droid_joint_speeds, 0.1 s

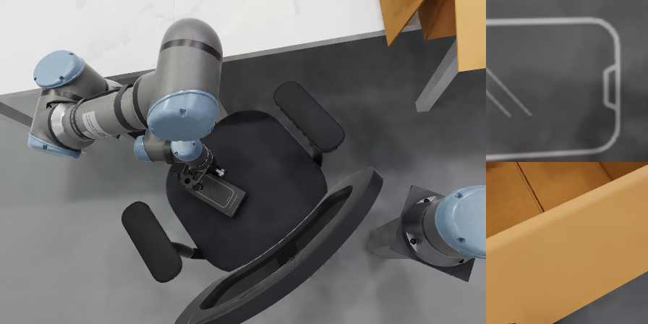R joints -72 -55 -112 -78 82 16, 376 -537 413, 45 -2 -89, -1 -100 2, 88. L joints -160 -159 -145 32 91 115, -31 179 -271, 1 4 -100, 10 99 4, 52. Camera -162 -254 833, 17 30 -94, 40 -89 -21

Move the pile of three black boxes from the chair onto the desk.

[0.00, 0.00, 0.00, 0.00, 0.00, 0.00, 0.00, 0.07, 0.01, -0.02, 0.02, -0.04, 0.09, 0.40]
